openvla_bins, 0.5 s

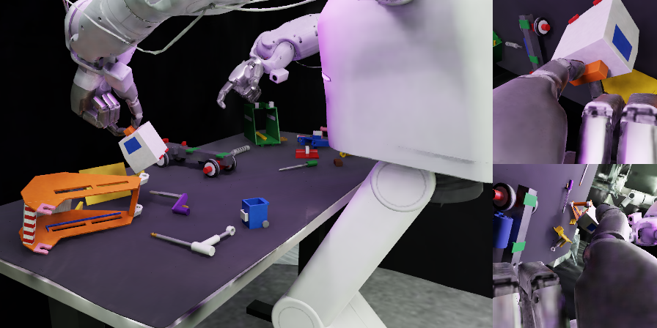R -12 -177 1251, 2 74 -67, 76 -45 -47, 89, tips -52 -44 202, -52 -148 200, -18 -75 99, 1 -78 91, 19 -87 80. L -235 -72 926, 51 70 49, -86 47 22, 12, tips -39 85 193, -39 105 194, -17 75 101, 3 76 93, 21 82 84. Camera 338, 0 -97 -26

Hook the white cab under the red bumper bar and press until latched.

128 128 128 128 128 128 248 128 128 128 128 128 128 128 128 128 128 128 128 128 128 128 150 125 137 131 135 115 0 128 128 128 128 128 128 128 128 128 128 128 128 128 128 128
